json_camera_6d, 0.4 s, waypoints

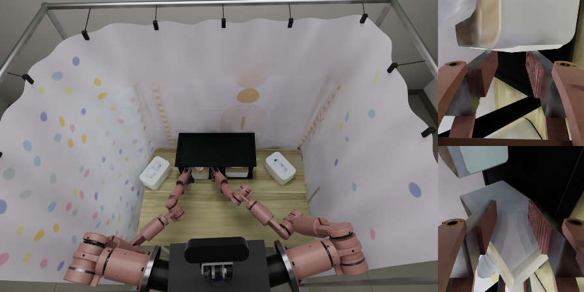R -46 147 1463, -39 -37 85, -1 92 39, 33. L -171 149 1462, 18 -38 91, 0 92 38, 30. Camera 1402, -1 -50 -86
{"right": {"position": [-0.046, 0.147, 1.463], "rotation": [0.922, -0.139, 0.362, -0.015, 0.920, 0.391], "gripper": 0.033}, "left": {"position": [-0.171, 0.149, 1.462], "rotation": [0.983, 0.072, -0.169, -0.001, 0.924, 0.383], "gripper": 0.030}}

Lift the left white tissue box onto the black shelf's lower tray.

{"right": {"position": [-0.047, 0.135, 1.477], "rotation": [0.921, -0.142, 0.363, -0.014, 0.919, 0.394], "gripper": 0.031}, "left": {"position": [-0.170, 0.138, 1.477], "rotation": [0.980, 0.084, -0.180, -0.008, 0.923, 0.386], "gripper": 0.030}}
